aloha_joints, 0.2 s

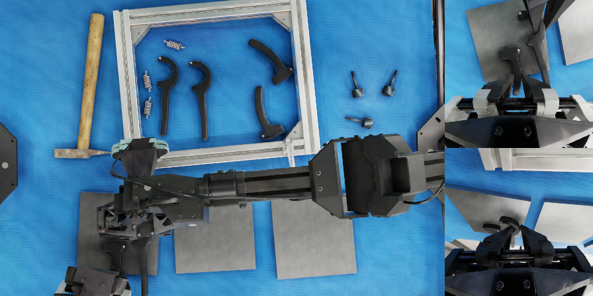R joints 5 57 -48 21 74 85, -121 127 37, -35 9 -93, 7 -99 -12, 15. L joints -49 21 20 21 64 -137, -213 191 27, 39 -9 -92, -23 -97 0, 16. Camera 1 -3 836, 2 -1 -100, -2 -100 1
[-0.850, 0.372, 0.355, 0.370, 1.110, -2.391, 0.25, 0.087, 0.996, -0.833, 0.362, 1.296, 1.482, 0.24]

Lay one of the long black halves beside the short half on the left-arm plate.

[-0.845, 0.372, 0.357, 0.372, 1.111, -2.389, 0.00, 0.096, 1.041, -0.879, 0.358, 1.304, 1.503, 0.00]
